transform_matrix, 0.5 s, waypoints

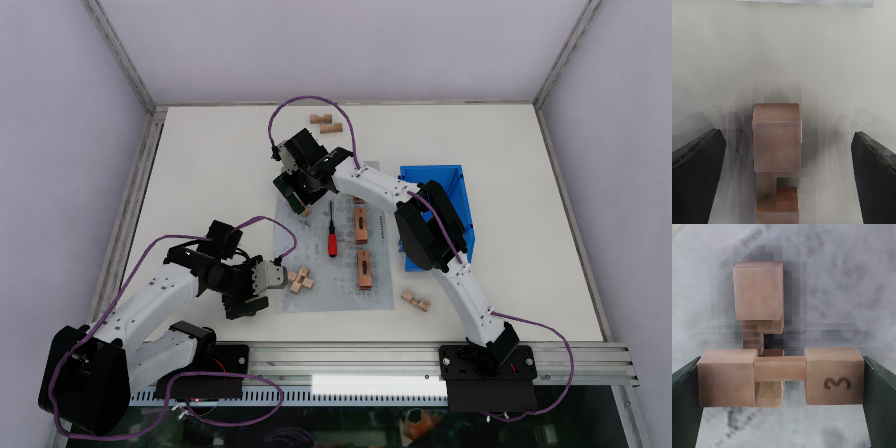R 392 103 39, 33 45 -83, 73 -68 -7, 65. L 130 208 24, 6 -47 -88, -99 -16 2, 52. Camera -173 1 948, 48 2 -88, 1 -100 -2
right matrix: 0.598 0.730 0.329 0.392 0.584 -0.679 0.445 0.103 0.549 -0.074 -0.833 0.039; gripper: 0.065
left matrix: 0.150 -0.987 0.062 0.130 -0.865 -0.161 -0.475 0.208 0.478 0.018 -0.878 0.024; gripper: 0.052

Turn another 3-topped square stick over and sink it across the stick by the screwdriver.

right matrix: 0.602 0.725 0.334 0.399 0.573 -0.684 0.451 0.114 0.555 -0.081 -0.828 0.038; gripper: 0.023
left matrix: 0.160 -0.984 0.079 0.135 -0.856 -0.178 -0.485 0.205 0.492 0.010 -0.871 0.019
